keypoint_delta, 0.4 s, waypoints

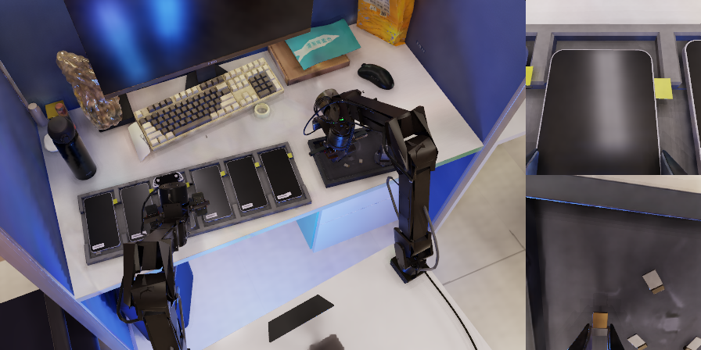R 195 1183 763, 0 100 0, 92 0 39, 11. L -241 1186 623, -21 71 67, 96 1 29, 76. Camera 1209, -1 86 52, 100 1 0

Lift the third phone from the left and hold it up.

R500480499509501505489501497 L499470502487494500514496508
